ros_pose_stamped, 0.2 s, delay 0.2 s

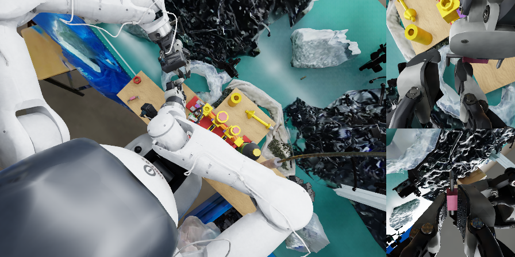R 360 152 297, 57 49 -66, 13 74 66, 10. L 402 155 294, -14 -76 -64, -84 43 -33, 13. Camera 241 -31 985, 6 6 -100, 69 -73 0
right_pose: {position: {x: 0.3603, y: 0.1518, z: 0.2966}, orientation: {x: 0.162, y: 0.897, z: 0.319, w: 0.259}}
right_gripper: {position: 0.0097}
left_pose: {position: {x: 0.4019, y: 0.1552, z: 0.2945}, orientation: {x: 0.412, y: -0.805, z: 0.339, w: 0.259}}
left_gripper: {position: 0.0134}

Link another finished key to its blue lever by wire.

right_gripper: {position: 0.0000}
left_pose: {position: {x: 0.4051, y: 0.1778, z: 0.3133}, orientation: {x: 0.412, y: -0.805, z: 0.339, w: 0.259}}
left_gripper: {position: 0.0146}
